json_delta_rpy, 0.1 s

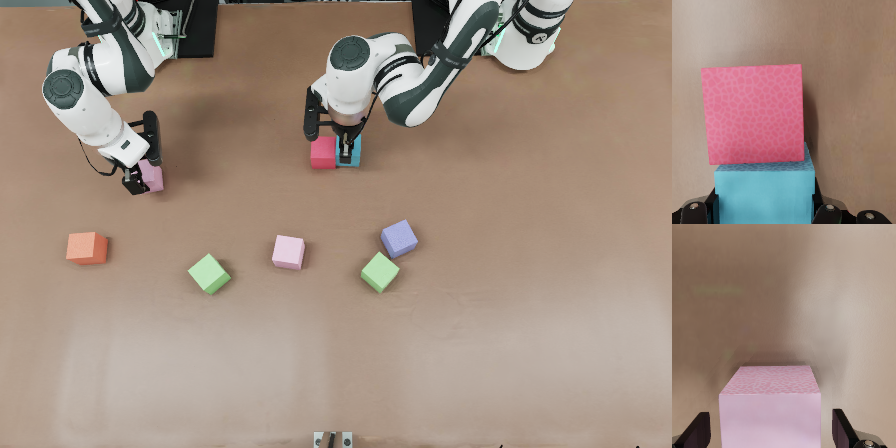R 379 -456 40, -1 -1 -100, 98 21 -1, 87. L 315 44 48, -3 -1 -100, -100 8 3, 59. Camera 860 28 1034, -33 -1 -94, 0 100 -1

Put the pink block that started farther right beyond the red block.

{"right": {"position": {"x": 0.3, "y": -0.1, "z": 0.1}, "grip": 0.51}, "left": {"grip": 0.21}}
